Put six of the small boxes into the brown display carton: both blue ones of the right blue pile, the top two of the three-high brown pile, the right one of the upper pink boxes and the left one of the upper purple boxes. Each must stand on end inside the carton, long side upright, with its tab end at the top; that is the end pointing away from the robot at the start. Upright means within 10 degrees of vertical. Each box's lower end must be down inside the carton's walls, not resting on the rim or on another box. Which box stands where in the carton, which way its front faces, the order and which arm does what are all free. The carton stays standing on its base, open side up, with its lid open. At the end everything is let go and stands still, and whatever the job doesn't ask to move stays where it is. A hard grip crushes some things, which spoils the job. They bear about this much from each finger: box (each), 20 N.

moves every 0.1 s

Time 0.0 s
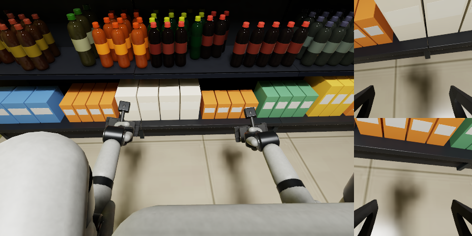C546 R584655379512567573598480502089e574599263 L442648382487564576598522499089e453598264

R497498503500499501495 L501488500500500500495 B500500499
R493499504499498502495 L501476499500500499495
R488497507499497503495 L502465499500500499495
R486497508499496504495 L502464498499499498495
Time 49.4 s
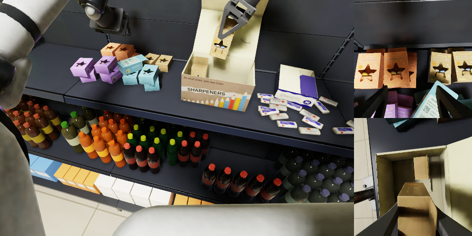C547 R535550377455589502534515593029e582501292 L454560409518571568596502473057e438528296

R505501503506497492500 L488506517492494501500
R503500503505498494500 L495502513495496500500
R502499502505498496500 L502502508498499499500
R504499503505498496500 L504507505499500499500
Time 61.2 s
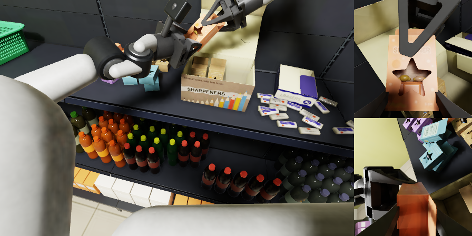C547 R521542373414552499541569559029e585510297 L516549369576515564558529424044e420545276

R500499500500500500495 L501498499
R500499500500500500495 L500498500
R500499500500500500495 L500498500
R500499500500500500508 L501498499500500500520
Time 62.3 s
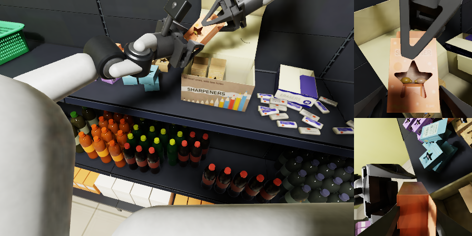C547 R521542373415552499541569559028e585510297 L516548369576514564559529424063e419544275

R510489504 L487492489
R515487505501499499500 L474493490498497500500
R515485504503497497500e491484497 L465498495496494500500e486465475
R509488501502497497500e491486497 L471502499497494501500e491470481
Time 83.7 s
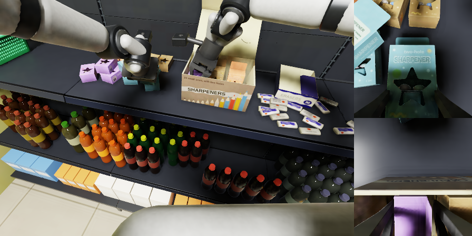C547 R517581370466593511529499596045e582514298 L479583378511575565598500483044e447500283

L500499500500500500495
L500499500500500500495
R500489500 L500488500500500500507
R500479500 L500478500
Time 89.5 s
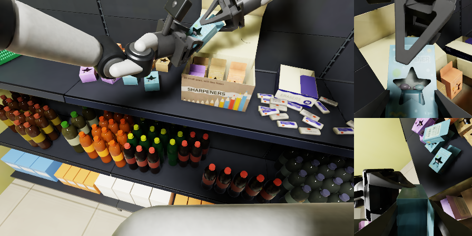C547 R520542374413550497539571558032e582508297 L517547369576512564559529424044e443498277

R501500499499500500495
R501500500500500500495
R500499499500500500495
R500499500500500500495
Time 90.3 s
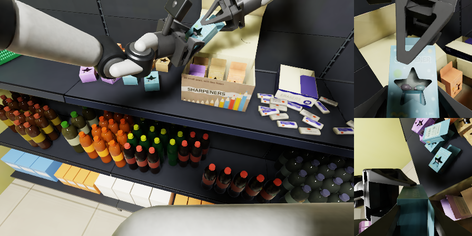C547 R520542374413550497539572558028e582508297 L517547369576512564559529425061e443498277

L500499500500500500518
hold
hold
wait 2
R506494502 L493496494
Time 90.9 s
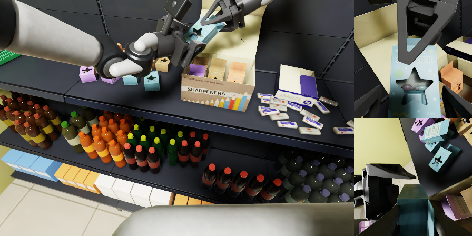C547 R521542374413550497539571558028e582508297 L517547369576512564559529424071e442498277

R511488505 L486492489
R515486505502498497500 L478493489497496500500
R514488502504496494500 L473495493495491501500
R508494497507493491500 L475503499491487501500
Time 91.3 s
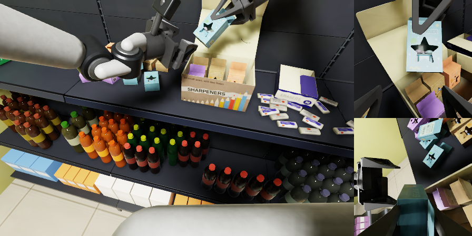C547 R527539375417555497542567562028e580505296 L509547366571516568564524427071e439495271

R505499495508492490500 L476507504490485501500
R504504493509492489500 L479510506489485501500
R506505494509492488500 L480511506489485501500
R507506495510493487500 L482511507489485501500
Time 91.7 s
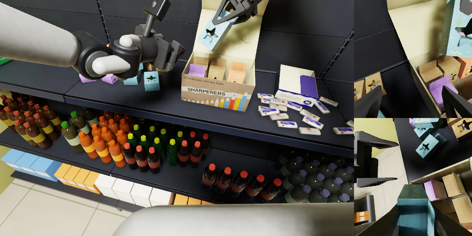C547 R529541373427568495543552574028e582503294 L500552368555529578578514440071e439493268

R506506494510493488500 L482511507489485501500
R505506494510492488500 L484512508489485501500
R507507495510493487500 L485510508490486501500
R506507496510493487500 L486512508490486501500
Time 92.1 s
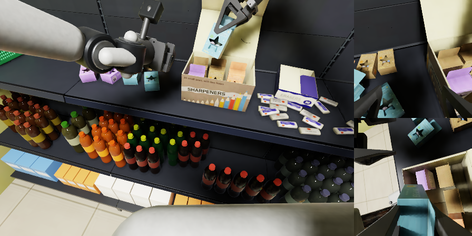C547 R530545370439579497542535584028e584500290 L493558371538542582589506456071e440493269

R505506495510493488500 L482514509489485501500
R506507495510493488500 L484515509489485501500
R506507495510492487500 L484519508488485501500
R506506496510493488500 L484522508488486501500e516498515
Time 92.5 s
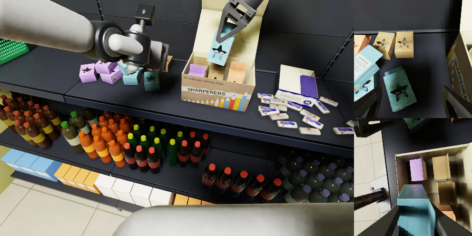C547 R531548367453588502536517591028e586498287 L486565375520555581597501476071e443494273

R504505496509494489500 L486521507490487501500e522495514
R504503498507495492500 L492514504493492501500
R504501500505497495500 L500506504498497501500
R503500501504498496500 L500508503499498501500
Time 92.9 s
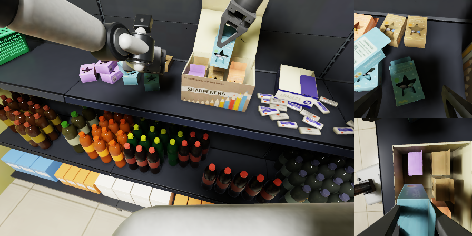C547 R532550365461592506532507594028e587497285 L483571376512562577599500485071e448493277

R503500501504498496500 L499510502
R501500500503498497500 L499509500499499500500
R502499500503499498500 L498507501
R502500501503499498500 L497508500499498500500
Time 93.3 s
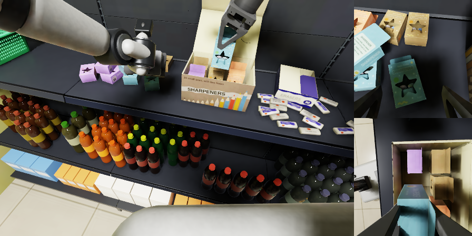C547 R533551365464593508530504595028e588496284 L483574377511563577599499486071e449494278

R502500501503499497500 L498508500
R502500501502499497500 L499508501
R501499501502499498500 L498506501
L498504500
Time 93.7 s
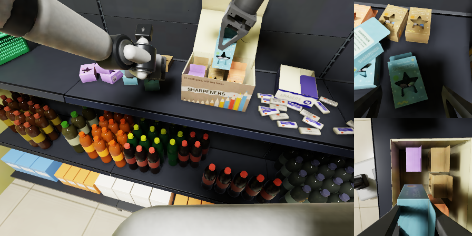C547 R533551365466594509530502596028e588496284 L482577377510563577599499487071e450495280

hold
R501498502
R501498501
hold
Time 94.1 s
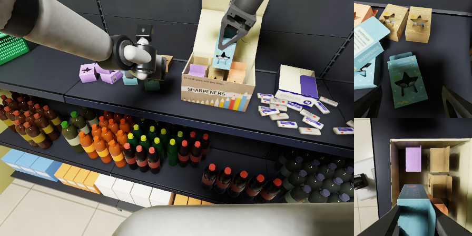C547 R533551365466594509529501596028e588496284 L482577377510563577599499487071e450495280

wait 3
R499509500 L498505500500499500500
R498520500501500501500 L498510500500498500500
R498531498 L499516499
R500539497498500502500 L501516501
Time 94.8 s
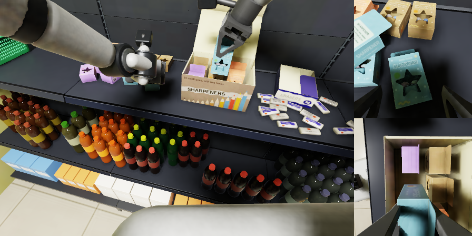C547 R533559366467594513529497596028e590499285 L482582377509563577599500489071e451497282

R500532497 L500512502499499500500
R497530498 L499512502
R494533499 L502512504
R494524499 L502509503
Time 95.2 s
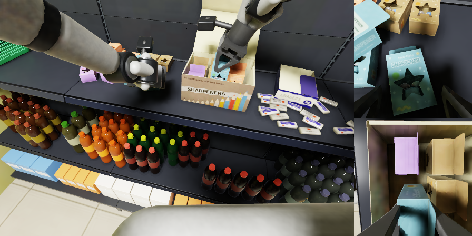C547 R534571366467593513529497596028e591504288 L481587378508564577600500490071e452499285

R492524496497499501500 L501509502
R491522499 L501508503
R491518500e501514509 L501507503500500500495
R496515499e502513506 L502506501500501500495
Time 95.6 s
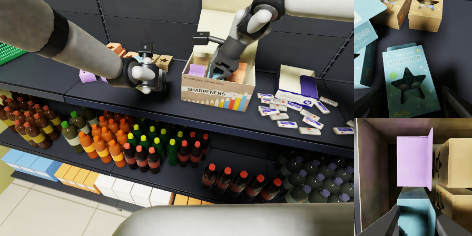C547 R531579366465593511528499596028e591509290 L482590379508564577600500490068e453502287

R499508499 L501502501500501500495
R500504500 L500501501500500500495
R501501501500501500518 L500500501500500500495
R501501500499501500518 L501500500500501500495
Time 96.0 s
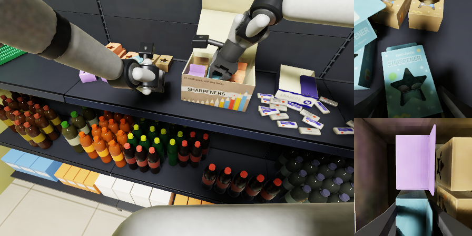C547 R530581366465593511528499596039e591510291 L481591380507564577600500490060e453502288

R500501499499501500511 L501499500500501500495
R500500499 L501499500500500500495
L501499500500500500495
L501499500500500500495
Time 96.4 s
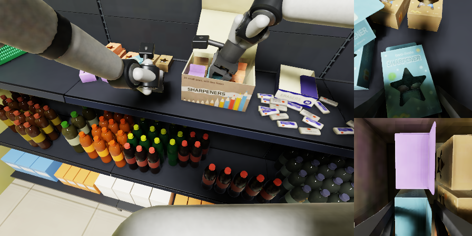C547 R531581366466593511529499596045e592510291 L482591380508563577600500490053e453502288

L500499500500500500495
L500499500500500500495
L500498500500500500495
L500499500500500500495
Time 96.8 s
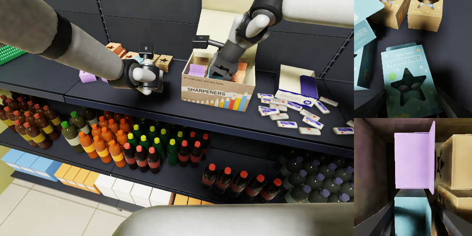C547 R531581366466593511529500596045e592510291 L482591380508563577600500490051e453502288

L500499500500500500495
R500491500 L500489500500500500507
R500484500 L500479500
R499473500 L500464500
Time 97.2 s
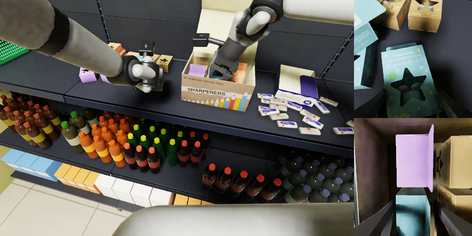C547 R531578366466593510529500596045e591509291 L481588379507565576600501490051e453500286

R499464500 L499454501
R500457501500500501500 L507447501506505499500
R501454501499501502500 L514448499510510498500
R502455502496504505506 L518460496511514498500e481492481
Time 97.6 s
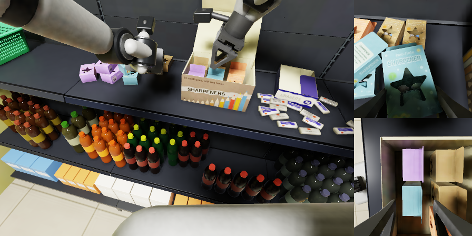C547 R530562366464593510530502595046e590503288 L485570379515558580598501481051e451493278

R502458503494506509506 L518468496512514499500e480498485
R502468504492507511500 L515478495512513498500
R501476503491506511500 L516485493511514498500
R500482503490506511500 L519484494511515498500
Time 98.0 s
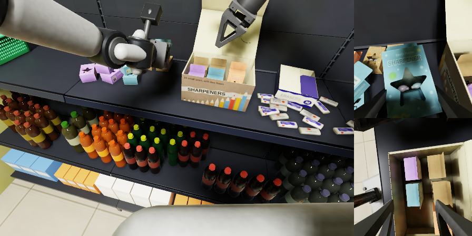C547 R532550368452588505538516591050e589500288 L492562377532544584593504463051e446492274

R499484502491506511500 L519484495512515499500
R499487502491506512500e500506507 L519485494512515499500
R500488503490506512500e500507507 L519486494512515498500
R501492504490507512500 L519487494512514498500
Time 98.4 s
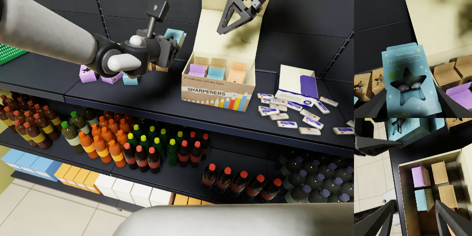C547 R533544370439579500543533584050e588502290 L500555375550528582583512445051e445493274

R501493504491507511500 L518490493511514499500
R499491503491506511500 L519491493511515499500
R499489503491506512500 L518490495511515499500e491512507
R499489503491506512500 L519491494511514499500e491514508
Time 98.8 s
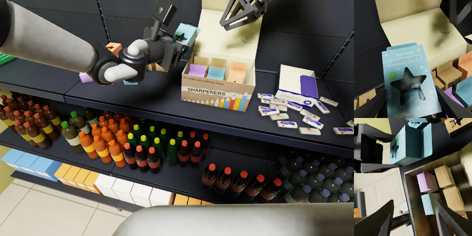C547 R534541372428569498545549575050e587504292 L508552372566515573570521432051e444496276

R499491503491506512500 L516492494510513498500
R498494501494504508500 L508494497507508499500
R498495501495502506500 L509493498506507499500
R498493501495503507500 L512491497507509499500
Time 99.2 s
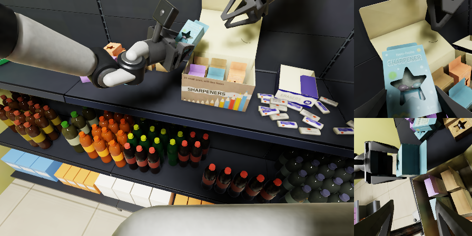C547 R534538373420560497543561567050e586505294 L511550371575507566562528427050e443499279

R499493502495503507500 L513493497507509499500
R500496502496503505500 L509496497505506500500
R500496502497502504500 L508496497504506500500
R499495501497502504500 L508493497504506499500e497506503
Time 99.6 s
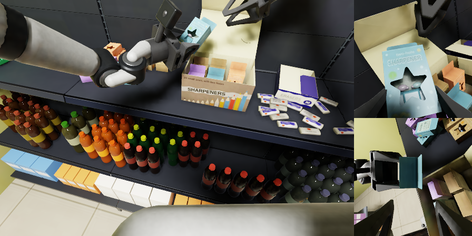C547 R535537374417555498542566562050e585506295 L515548370580503559555533424050e444501281

R499494500497502504500 L508494498504506499500e497506504
R499495500497502505500 L507496497504506500500
R498496501497501504500 L504497498503504500500
R499498501e495496501 L503498499
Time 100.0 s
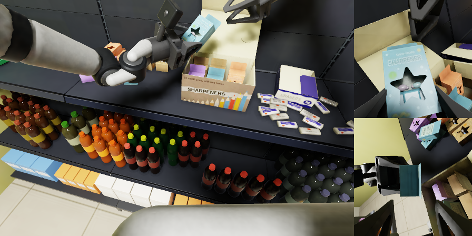C547 R535536375414550498540571558050e584506295 L516547369584500555551536422050e443503282

R498498500 L503498499
R498498499 L502497499
R498496499 L501497499
R498497500 L501497499
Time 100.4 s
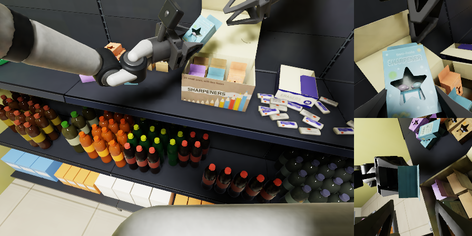C547 R535536375414551498540571557050e584506295 L517547369584500554551536422050e443503282

R498497500 L501497499
R499497499
R499498499
hold
